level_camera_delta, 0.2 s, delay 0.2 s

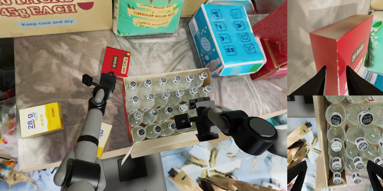R 282 558 75, 0 100 -1, -17 1 99, 89. L -27 779 318, 17 59 79, 14 -80 58, 29. Camera 822, 16 95 27, 99 -17 0

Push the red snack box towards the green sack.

L519512493496499500501
